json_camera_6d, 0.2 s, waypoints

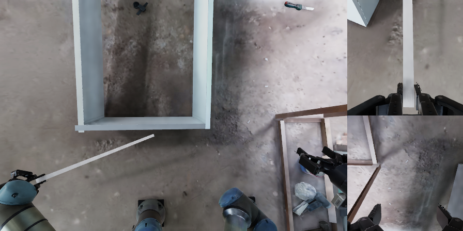R 462 114 600, -5 -40 91, -100 1 -5, 87. L -532 257 712, 17 -3 99, 36 93 -3, 20. Camera 993, 6 -8 -100
{"right": {"position": [0.462, 0.114, 0.600], "rotation": [-0.009, 0.916, 0.400, -0.998, 0.014, -0.054], "gripper": 0.087}, "left": {"position": [-0.532, 0.257, 0.712], "rotation": [0.920, -0.356, -0.167, 0.356, 0.934, -0.030], "gripper": 0.020}}

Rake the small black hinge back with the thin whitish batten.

{"right": {"position": [0.462, 0.114, 0.600], "rotation": [-0.009, 0.916, 0.400, -0.998, 0.014, -0.054], "gripper": 0.087}, "left": {"position": [-0.483, 0.206, 0.665], "rotation": [0.871, -0.469, -0.145, 0.473, 0.881, -0.012], "gripper": 0.000}}
